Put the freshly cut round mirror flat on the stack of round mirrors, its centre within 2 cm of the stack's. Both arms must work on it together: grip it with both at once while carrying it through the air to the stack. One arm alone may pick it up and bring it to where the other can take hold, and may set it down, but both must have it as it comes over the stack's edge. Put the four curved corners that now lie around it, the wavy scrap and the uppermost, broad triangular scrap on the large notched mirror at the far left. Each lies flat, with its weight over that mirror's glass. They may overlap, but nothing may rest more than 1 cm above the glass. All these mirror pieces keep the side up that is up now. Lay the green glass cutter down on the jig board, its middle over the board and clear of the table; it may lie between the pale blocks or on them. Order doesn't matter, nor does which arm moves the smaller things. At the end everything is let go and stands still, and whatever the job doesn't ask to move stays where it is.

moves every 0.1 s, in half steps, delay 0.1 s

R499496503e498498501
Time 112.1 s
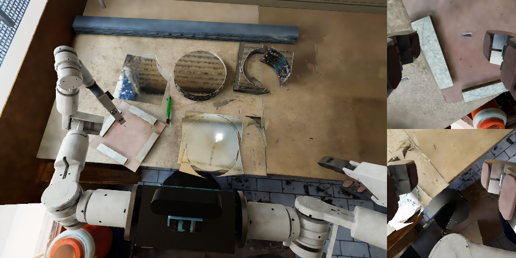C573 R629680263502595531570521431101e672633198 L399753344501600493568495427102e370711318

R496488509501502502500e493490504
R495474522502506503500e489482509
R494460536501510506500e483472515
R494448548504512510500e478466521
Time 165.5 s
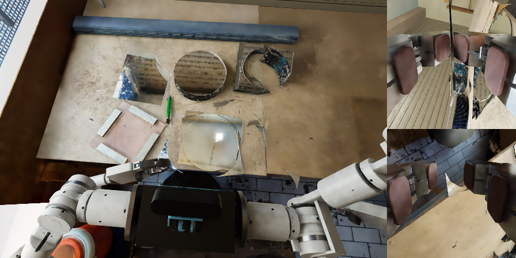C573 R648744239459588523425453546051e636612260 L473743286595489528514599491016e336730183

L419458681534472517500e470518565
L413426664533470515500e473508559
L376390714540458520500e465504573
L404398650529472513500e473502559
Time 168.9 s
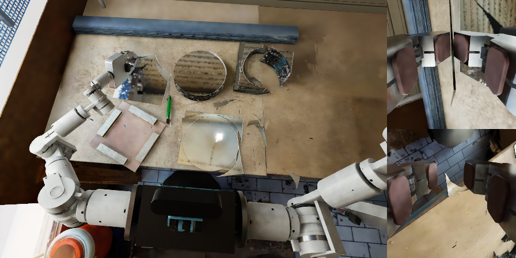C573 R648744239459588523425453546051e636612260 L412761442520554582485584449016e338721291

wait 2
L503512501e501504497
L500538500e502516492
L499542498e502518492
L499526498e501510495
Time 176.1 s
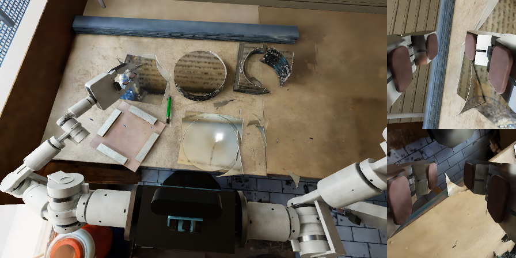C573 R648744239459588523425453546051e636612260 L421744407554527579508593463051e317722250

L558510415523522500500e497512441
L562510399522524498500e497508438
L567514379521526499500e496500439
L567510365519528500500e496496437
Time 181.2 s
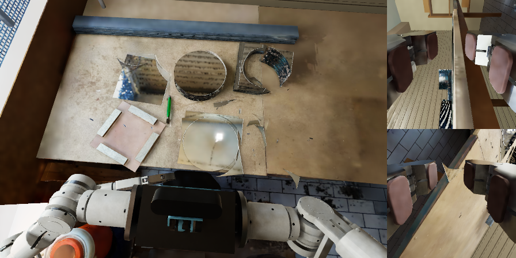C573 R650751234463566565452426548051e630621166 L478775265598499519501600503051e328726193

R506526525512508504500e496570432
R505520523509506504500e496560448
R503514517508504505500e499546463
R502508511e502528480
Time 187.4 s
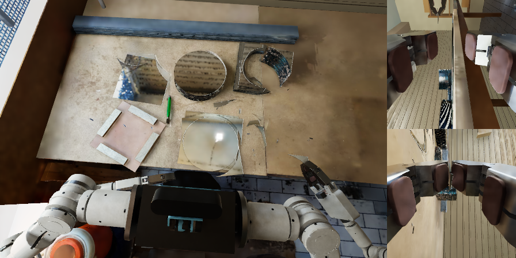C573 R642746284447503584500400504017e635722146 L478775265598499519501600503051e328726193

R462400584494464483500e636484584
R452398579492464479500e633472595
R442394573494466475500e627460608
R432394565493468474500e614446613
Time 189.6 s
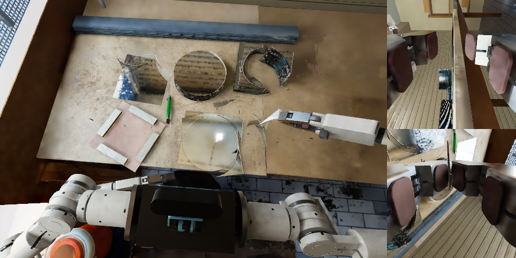C573 R588682316430558541438422505017e692673217 L478775265598499519501600503051e328726193

R470496523495498503500e496474524
R454494535491498505500e492460537
R438494548490498506500e487450552
R423500559488498507500e481442565
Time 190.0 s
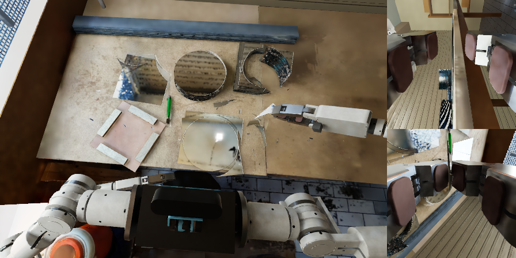C573 R580680322428558538440420507017e690666224 L478775265598499519501600503051e328726193

R411508569484498508500e473436578
R400520578481500507500e462432591
R391532586483502506500e450434599
R383548593483502506500e438436606
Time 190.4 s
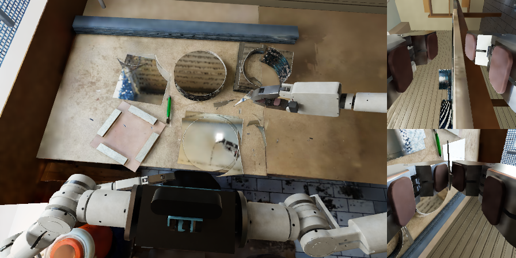C573 R560682339424557531446418517017e683653241 L478775265598499519501600503051e328726193

R376566597482504504500e424442614
R373584599482506502500e410450618
R369598596486506499500e399460618
R366612591487508498500e388474616
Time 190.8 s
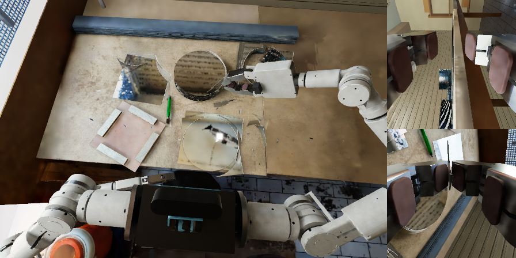C573 R533695361423557528450418529017e666642264 L478775265598499519501600503051e328726193

R365622582489508497500e377484610
R366628572492506495500e368496602
R366628561497504495500e363506591
R365624547501502495500e362516577
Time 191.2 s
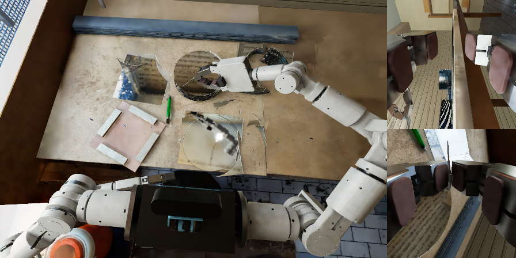C573 R505720380425560529452421538017e640639286 L478775265598499519501600503051e328726193

R367618535504502495500e363524563
R369608519506500499500e366530549
R372594506506496499500e372534536
R378580495509494499500e380536526
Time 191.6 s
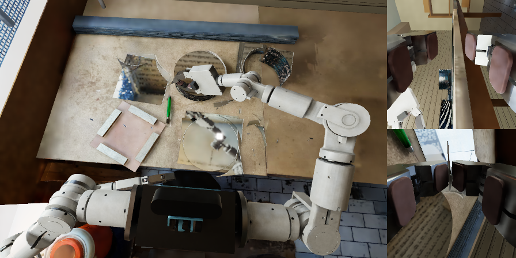C573 R476743389426559533451420536017e612644299 L478775265598499519501600503051e328726193

R382564488510494501500e392534515
R394552480508494502500e405532506
R407536477508494502500e421528501
R423528477505496501500e438522498
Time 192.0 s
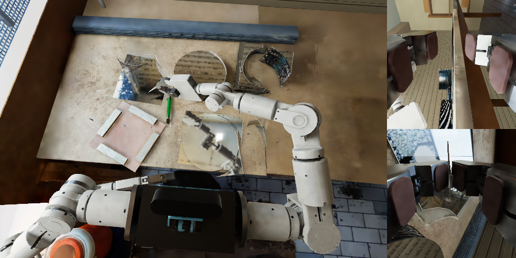C573 R452754387424556534451417528017e590650303 L478775265598499519501600503051e328726193

R444518481504496502500e456518497
R468512487e476510498
R490504495e490504499
hold
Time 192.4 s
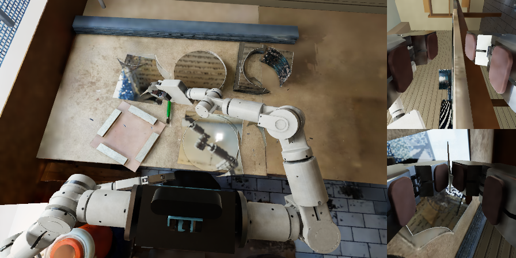C573 R442758384423554534452416525017e582654302 L478775265598499519501600503051e328726193

hold
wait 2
R500518500e497510502
R500548500e492532510
R499554498e493536511
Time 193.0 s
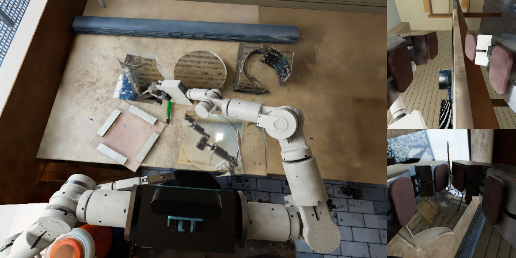C573 R442760384423554534452416525017e581655303 L478775265598499519501600503051e328726193

R500530496e496518505
R499506498
hold
hold
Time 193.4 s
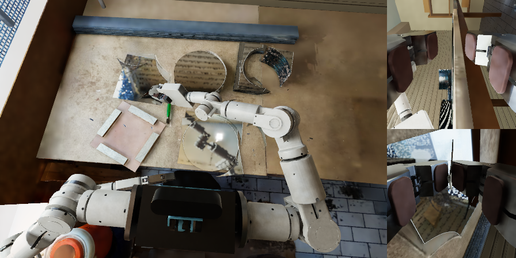C573 R442766383423554534452416525017e580659304 L478775265598499519501600503051e328726193

hold
R500498500502500499514
R500494500502500499514
R500488500500500500524
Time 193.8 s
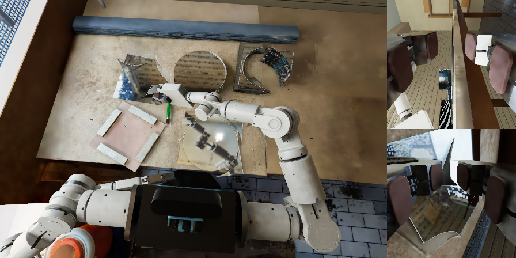C573 R442766384423554534452416525029e580658304 L478775265598499519501600503051e328726193

R500482500500500500523
R512488497497500495505
R524496493495500489500
R524494493495500489500
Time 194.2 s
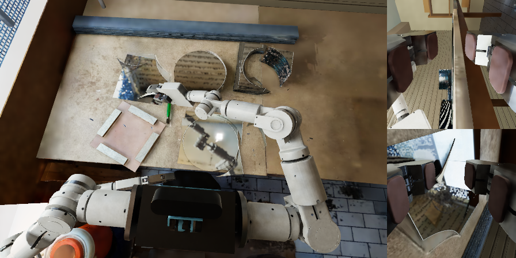C573 R444764383425557533449418526051e580655303 L478775265598499519501600503051e328726193

R523494491495500489500
R520496495496500490500
R517494494496500490500
R523498491495500489500
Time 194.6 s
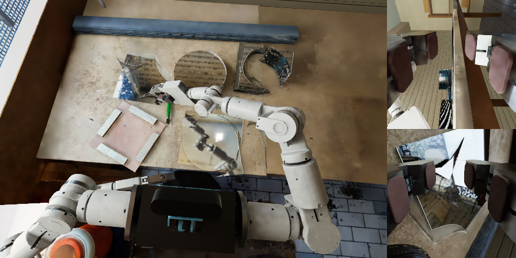C573 R449764381430565530442424529051e580650300 L478775265598499519501600503051e328726193

R523496491497500488500
R523496491495500489500
R517496494496500490500e514500503
R517496494496502490500e515502505
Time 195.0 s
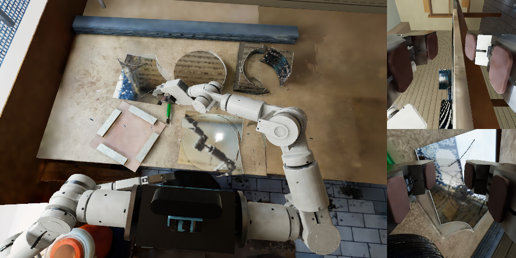C573 R454763378436572528436430531051e579646298 L478775265598499519501600503051e328726193

R522498489495500489500
R523496488495500489500
R523494491495500489500
R517498494496500490500
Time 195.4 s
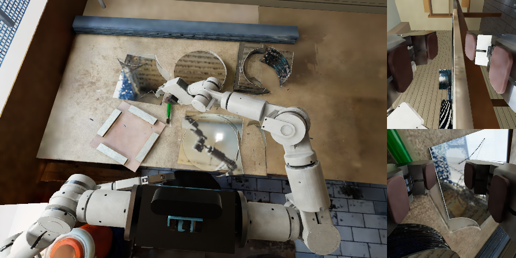C573 R459763376443578526430437534051e580646298 L478775265598499519501600503051e328726193

R515498493496500490500e503510505
R522498489495500489500e504512507
R522496489494500490500
R523496491495500489500
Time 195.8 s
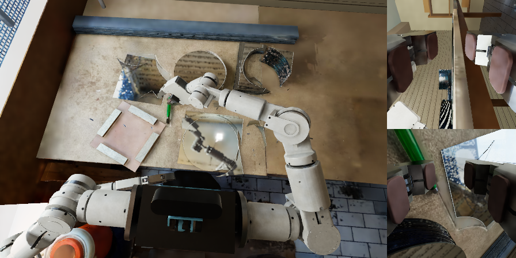C573 R464763374449583522425445536051e579646298 L478775265598499519501600503051e328726193

R516496495498500492500
R510456494e509492499
R510414496e522476494
R508400498
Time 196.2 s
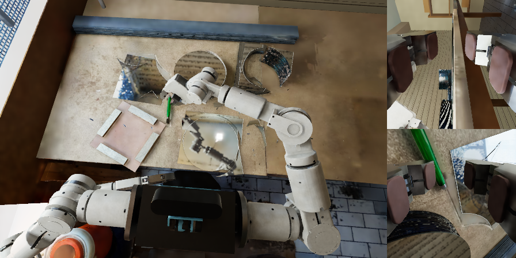C573 R467757372454586520422450537051e579645297 L478775265598499519501600503051e328726193

R510398496
R504440500
R499484503
hold
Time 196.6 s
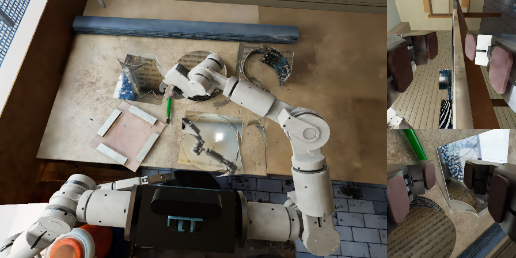C573 R469741372453586521422449537051e582639295 L478775265598499519501600503051e328726193

hold
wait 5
R508500498499500498500e502498499
R537498491501494495500e521490499
R572494484502486492500e547478497
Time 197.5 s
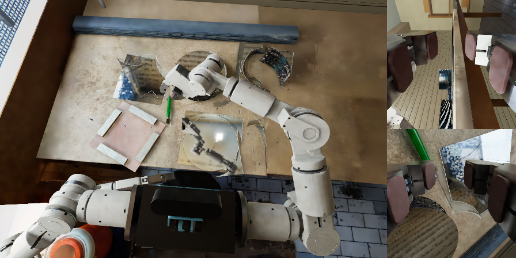C573 R471741371454587520421450536051e583638294 L478775265598499519501600503051e328726193

R605490473502478487500e569470493
R633488461502474485500e589466488
R652486442502468485500e607460479
R670484422500462484500e620460466
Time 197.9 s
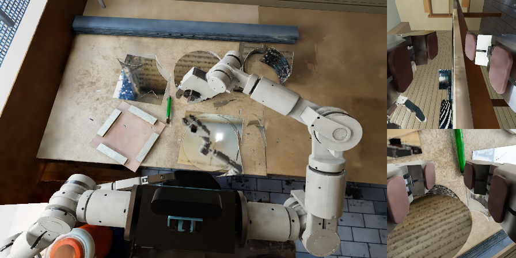C573 R495740363461591513411459519051e599632292 L478775265598499519501600503051e328726193

R679482405498460485500e627464455
R679482386497456488500e636470443
R676486366496452490500e640478431
R665488352497450495500e637488421
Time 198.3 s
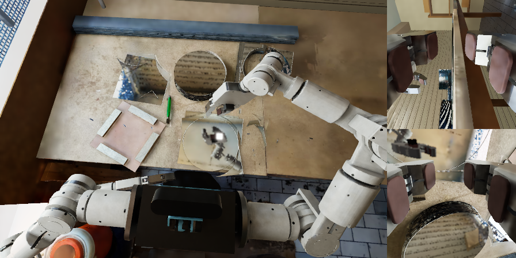C573 R534738339469595500406469487051e626625282 L478775265598499519501600503051e328726193

R654492345496450498500e630500413
R637498344495452499500e618512414
R618502348494454501500e603520416
R602506360496456505500e591526419
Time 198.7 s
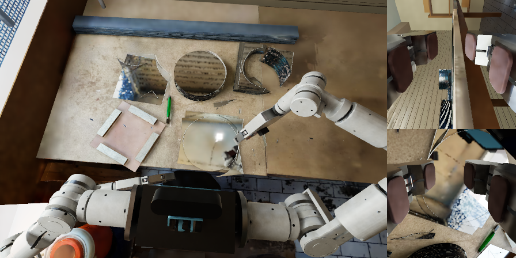C573 R566737304475596485417471452051e652626265 L478775265598499519501600503051e328726193

R585508378496462505500e577530427
R563508400498468504500e559528443
R542508427499476505500e541524456
R524506459499488503500e524514474
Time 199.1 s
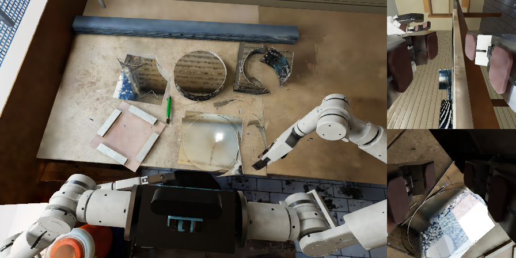C573 R583739279478594475434467432051e667631252 L478775265598499519501600503051e328726193

R508502486e508504490
hold
hold
hold
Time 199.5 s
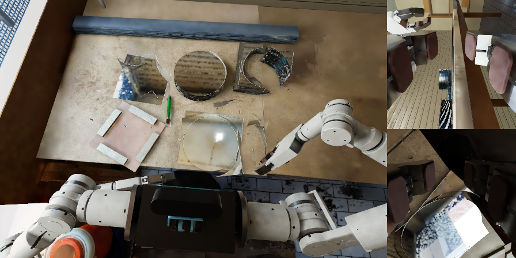C573 R585740276479594474437467430051e669633249 L478775265598499519501600503051e328726193

hold
R491508501498502504500
R483514499494506509500
R480518498493508507500
R478518499493508507500e497496502
R480516498494506509500e495492499
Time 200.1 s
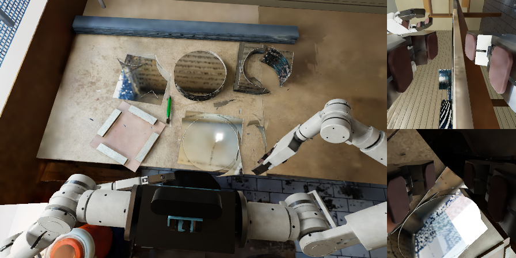C573 R581743275473592472436460434051e670635250 L478775265598499519501600503051e328726193

R483516499494506506500
R481518500493508507500
R480518498494508509500
R479518496494508509500
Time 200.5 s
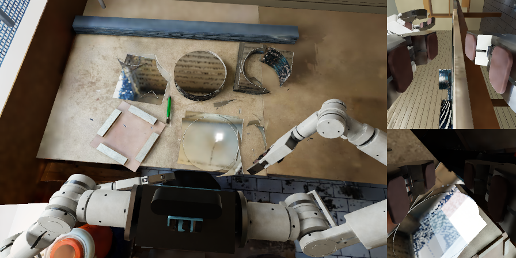C573 R577746276466589469435454440051e670635251 L478775265598499519501600503051e328726193

R480516498493506507500e494494506
R480516498493506507500e490490506
R483518499494508506500
R481518500495508508500
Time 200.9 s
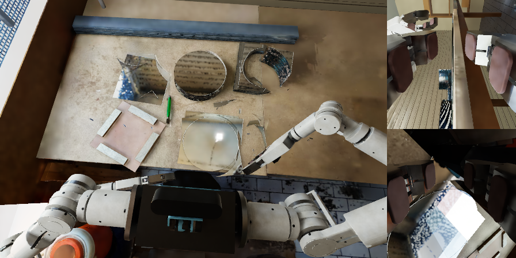C573 R572750275459585467435447446051e670636252 L478775265598499519501600503051e328726193

R480518498494506509500
R480516498493506507500e496502512
R480518498493506507500e493496511
R482518497493506507500
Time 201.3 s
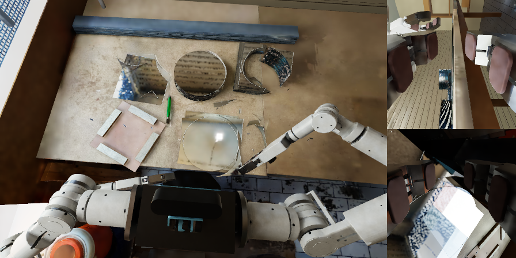C573 R568754275452580465436441452051e671638254 L478775265598499519501600503051e328726193

R480518498493508507500
R480518498494508509500
R482516497494506509500
R480518498493506507500e494500513
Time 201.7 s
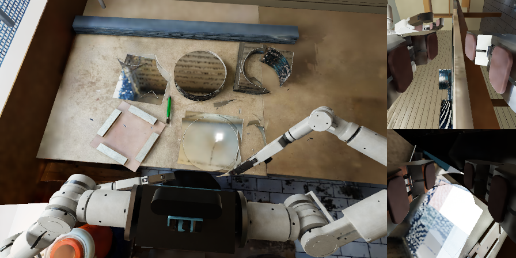C573 R563757275446576464437435458051e672640257 L478775265598499519501600503051e328726193

R478518499493508507500e492498514
R482518497494508506500
R480518498495506508500
R480518498494506509500
